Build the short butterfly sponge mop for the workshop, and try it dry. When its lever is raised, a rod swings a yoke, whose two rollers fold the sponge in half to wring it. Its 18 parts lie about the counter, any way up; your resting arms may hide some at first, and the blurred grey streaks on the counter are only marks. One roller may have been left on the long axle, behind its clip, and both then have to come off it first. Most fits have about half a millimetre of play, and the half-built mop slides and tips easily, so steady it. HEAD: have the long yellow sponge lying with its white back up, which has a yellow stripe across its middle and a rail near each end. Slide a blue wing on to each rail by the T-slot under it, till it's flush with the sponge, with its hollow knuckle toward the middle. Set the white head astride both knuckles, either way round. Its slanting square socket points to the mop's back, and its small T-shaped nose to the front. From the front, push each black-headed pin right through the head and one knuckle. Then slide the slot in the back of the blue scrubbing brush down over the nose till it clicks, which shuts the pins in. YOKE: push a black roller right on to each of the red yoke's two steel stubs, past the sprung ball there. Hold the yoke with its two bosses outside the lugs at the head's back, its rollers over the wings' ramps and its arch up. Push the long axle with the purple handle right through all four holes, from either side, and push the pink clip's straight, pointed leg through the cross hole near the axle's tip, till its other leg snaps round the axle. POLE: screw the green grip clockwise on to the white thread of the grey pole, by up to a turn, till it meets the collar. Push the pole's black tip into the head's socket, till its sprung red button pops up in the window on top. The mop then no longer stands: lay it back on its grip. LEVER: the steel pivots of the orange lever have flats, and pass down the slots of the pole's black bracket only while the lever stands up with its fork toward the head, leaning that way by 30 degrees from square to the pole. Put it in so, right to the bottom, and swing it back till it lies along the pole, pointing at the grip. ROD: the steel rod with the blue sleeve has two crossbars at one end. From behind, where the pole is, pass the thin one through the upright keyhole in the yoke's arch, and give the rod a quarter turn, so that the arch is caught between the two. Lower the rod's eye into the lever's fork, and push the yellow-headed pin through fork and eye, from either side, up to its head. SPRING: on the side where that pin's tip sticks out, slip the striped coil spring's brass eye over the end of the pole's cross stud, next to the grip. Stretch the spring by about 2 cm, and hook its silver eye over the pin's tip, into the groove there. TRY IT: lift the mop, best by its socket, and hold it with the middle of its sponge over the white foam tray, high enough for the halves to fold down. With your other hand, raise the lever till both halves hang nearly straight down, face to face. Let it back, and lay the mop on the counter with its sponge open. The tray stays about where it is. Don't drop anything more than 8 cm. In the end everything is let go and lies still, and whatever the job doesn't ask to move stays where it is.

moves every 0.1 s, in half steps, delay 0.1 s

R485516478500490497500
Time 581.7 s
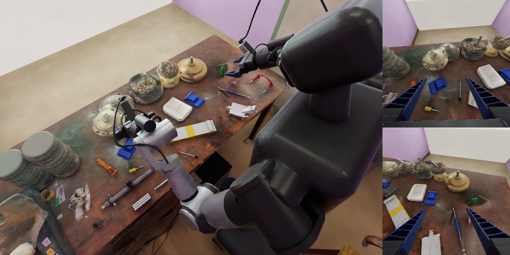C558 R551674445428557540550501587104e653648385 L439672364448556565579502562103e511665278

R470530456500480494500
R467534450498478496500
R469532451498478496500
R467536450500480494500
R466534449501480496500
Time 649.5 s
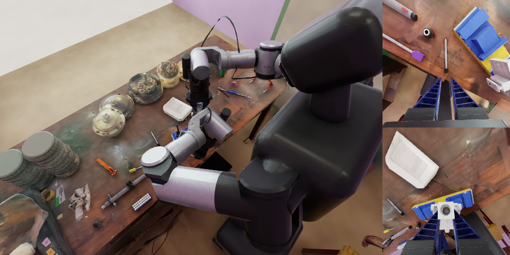C558 R513703398501600501599499513028e575625400 L511718346479598507531500595026e483634294

R477508498500478500490
R477508495500480500490
R487504499500488500490
R489504500500490500490
R489504500500488500490
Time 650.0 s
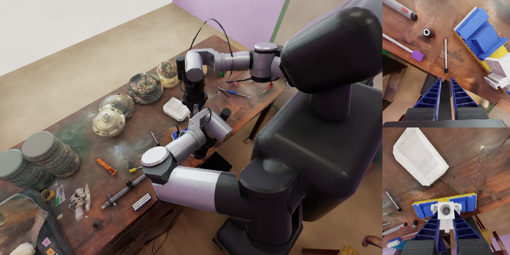C558 R509705397501600501596499529028e570624395 L511718346479598507531500595026e483634294

R487506499500488500490
R489506500500488500490
R489504498500488500490
R490504499500490500490
R494502500
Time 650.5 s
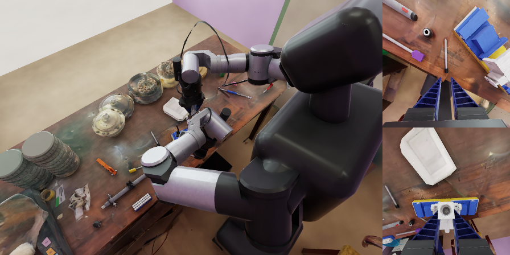C558 R506706397501600501591499540028e566623391 L511718346479598507531500595026e483634294

hold
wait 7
R500504497
R501510496501500501490
R501512496
R503512500
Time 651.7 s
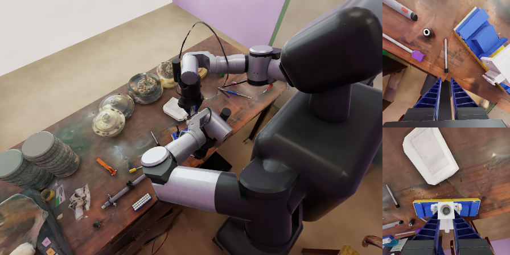C558 R505707396500600501591500541028e565623391 L511718346479598507531500595026e483634294

R501512501
R503514500
R503516497
R500500500
R500500500
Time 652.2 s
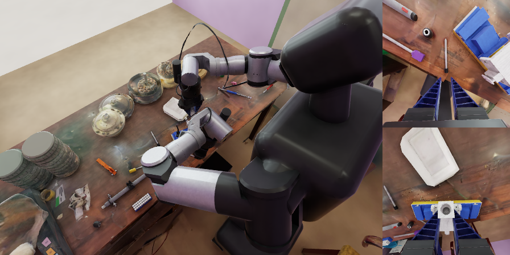C558 R505709397500600502591500541028e565624390 L511718346479598507531500595026e483634294

hold
hold
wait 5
R501500499
R501500496
R503504497501500501490
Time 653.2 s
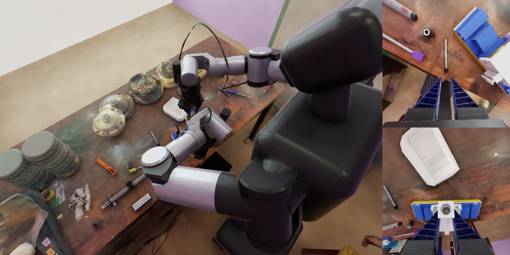C558 R505709396500600501591500542028e565624390 L511718346479598507531500595026e483634294

R503508503503500503490
R504512501506500503490
R503512500
R503508500
R503508503501500501490
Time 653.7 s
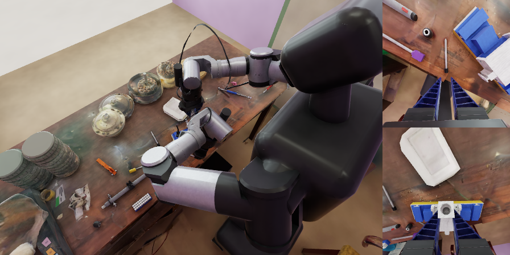C558 R505711396498600504591500541028e567626391 L511718346479598507531500595026e483634294

R503512500
R503512500
R501512501
R501512501
R501512501
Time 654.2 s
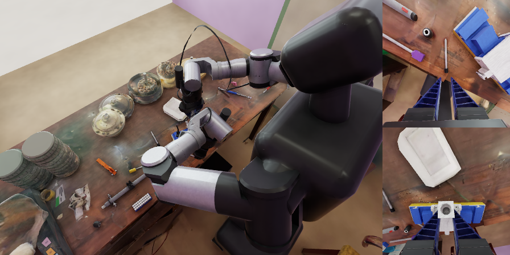C558 R505714396497600505591501541028e567627391 L511718346479598507531500595026e483634294

R501506501
hold
hold
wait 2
R504502501 L473498508500514500500
R504502501 L448494514500528500500
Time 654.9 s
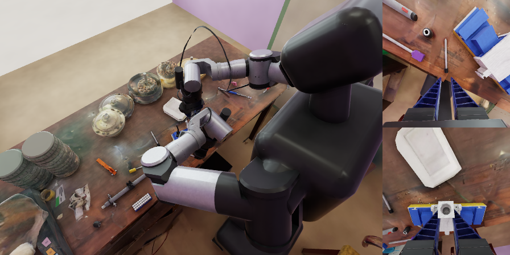C558 R505715396497600505591501542028e567627391 L511718347480598508534500594026e483633294

L431490518500528503500
L433488519501526501500
L448490514500518500500
L448488514500516500500
L440486520500522500500
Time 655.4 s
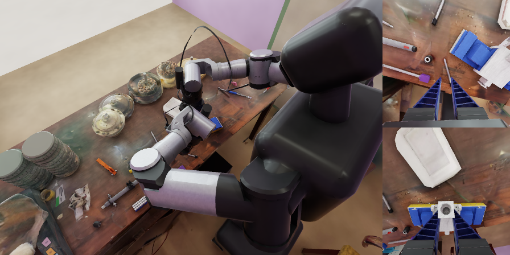C558 R505715396497600505591501542028e567628391 L496716350482598512555500583026e478626289

L438488519501518501500e491490483
L441492519501518501500e494496486
L437496518501522499500
L438494516500518500500
L440498518501516501500
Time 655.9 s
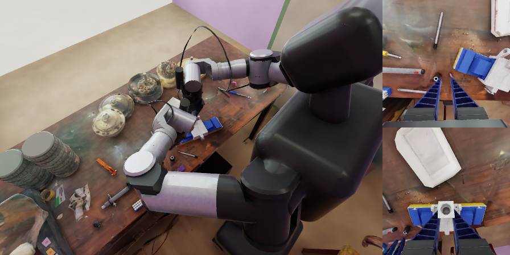C558 R505715396497600505591501542028e567628391 L481714355485598515571500570026e476623286

L445504520501520501500
L447504516500516500500
L469502512500508500500
L476506511501508501500
L481510512500512500500
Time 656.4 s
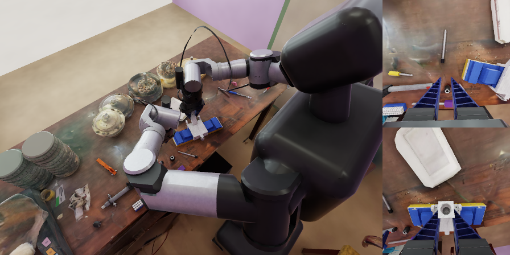C558 R505715396497600505591501542028e567628391 L469715359487597518581500559026e476622287

L479512508500508500500
L483510509501506499500
L487508505500506500500
L490506505
L492506506500504500500
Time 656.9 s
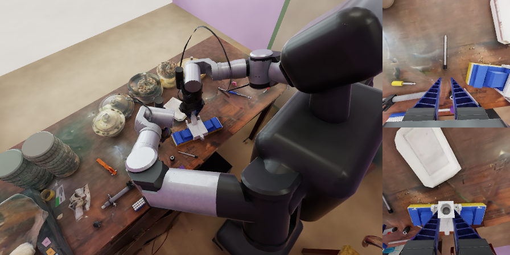C558 R506715396497600505591501542028e567627391 L464717361488597519585500553026e477623289

Re499490504 L489506506500506500500
Re499490504 L489506506500506500500
L494504503
hold
hold
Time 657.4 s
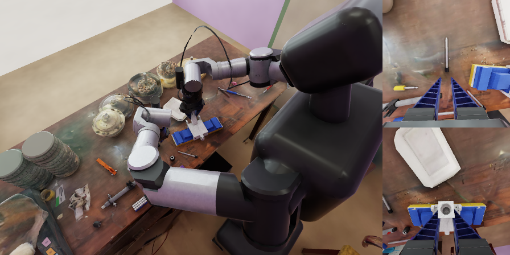C558 R506715396497600505591501541028e567626391 L462718361488597519587501550026e478624291

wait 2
L500516506
L500530508500500497500
L500532506
L497518503
L499514501
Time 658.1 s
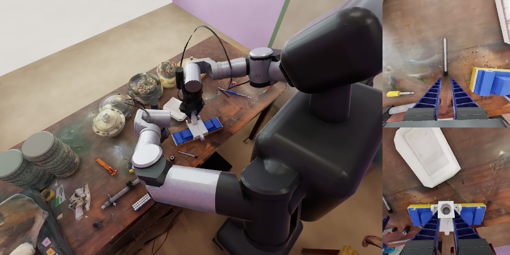C558 R506715396497600505591501541028e567626391 L462723363490598520587499550026e479627293

L499516501
L500518500
L497516500
L499514499
L499514499
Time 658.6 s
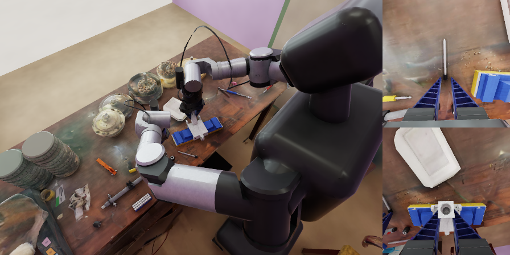C558 R506715396497600505591501541028e567626391 L462726364490597520587499550026e481629295

L500514500
L499510499500500500474
L500506497500500500474
L500502497500500500488
L500502497500500500490
